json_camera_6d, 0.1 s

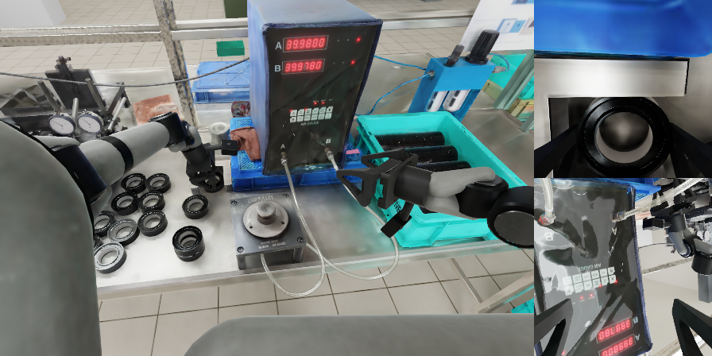R 168 -20 504, -65 -29 71, -76 37 -54, 79. L -159 3 761, 25 65 72, 16 70 -69, 67. Base. Camera 564, 0 -70 -71
{"right": {"position": [0.168, -0.020, 0.504], "rotation": [0.103, 0.882, 0.460, -0.756, 0.370, -0.540], "gripper": 0.079}, "left": {"position": [-0.159, 0.003, 0.761], "rotation": [0.954, -0.293, -0.070, 0.164, 0.701, -0.694], "gripper": 0.067}, "base": [0.000, 0.000, 0.000]}

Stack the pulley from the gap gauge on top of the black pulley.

{"right": {"position": [0.168, -0.020, 0.505], "rotation": [0.102, 0.882, 0.461, -0.756, 0.370, -0.540], "gripper": 0.080}, "left": {"position": [-0.159, 0.003, 0.761], "rotation": [0.954, -0.291, -0.069, 0.163, 0.700, -0.695], "gripper": 0.058}, "base": [0.000, 0.000, 0.000]}
